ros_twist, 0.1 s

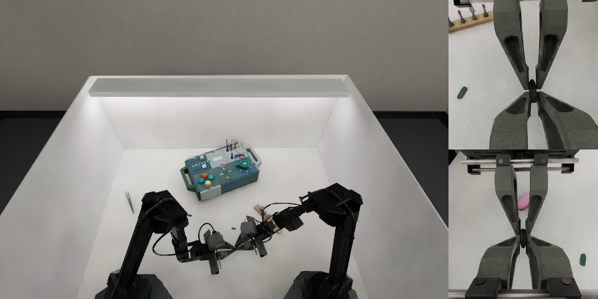R 185 -48 59, -19 68 -71, 97 25 -2, 5. L 177 -19 51, 21 -82 -53, -97 -25 0, 5. Camera -127 18 975, 67 -1 -74, -1 -100 1

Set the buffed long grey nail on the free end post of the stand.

right_twist: {linear: {x: 0.000, y: 0.000, z: 0.000}, angular: {x: 0.01, y: -0.02, z: -0.02}}
right_gripper: {position: 0.018}
left_twist: {linear: {x: -0.007, y: -0.010, z: 0.012}, angular: {x: -0.03, y: -0.04, z: -0.04}}
left_gripper: {position: 0.000}
